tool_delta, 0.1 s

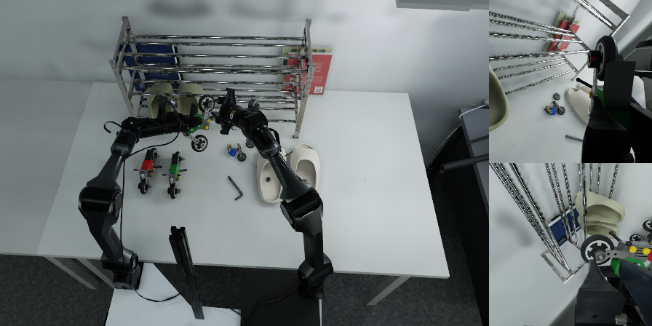R -103 1007 803, -55 52 66, -16 71 -69, 33. L -173 1062 795, 84 35 42, 55 -52 -66, 23. Camera 1351, -1 86 51, 100 1 0

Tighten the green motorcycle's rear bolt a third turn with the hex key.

R501506484499500495526 L500500500500500500477
